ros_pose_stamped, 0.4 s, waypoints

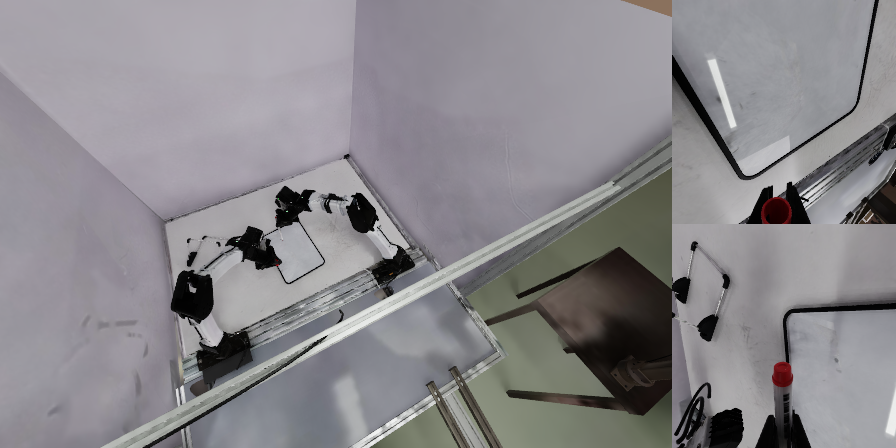R 390 12 138, 19 60 -78, 3 -80 -61, 8. L 235 79 89, -16 -53 -83, -7 -83 55, 10. Camera -273 36 1136, 47 -23 -85, -43 -90 0
right_pose: {position: {x: 0.3902, y: 0.0125, z: 0.1377}, orientation: {x: -0.943, y: 0.014, z: -0.095, w: 0.320}}
right_gripper: {position: 0.0079}
left_pose: {position: {x: 0.2353, y: 0.0793, z: 0.0887}, orientation: {x: 0.955, y: -0.056, z: -0.069, w: 0.283}}
left_gripper: {position: 0.0098}

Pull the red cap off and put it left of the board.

right_pose: {position: {x: 0.3308, y: -0.0307, z: 0.0579}, orientation: {x: -0.994, y: -0.050, z: -0.001, w: 0.097}}
right_gripper: {position: 0.0000}
left_pose: {position: {x: 0.2695, y: 0.2055, z: 0.0451}, orientation: {x: 0.992, y: -0.120, z: -0.023, w: 0.025}}
left_gripper: {position: 0.0000}
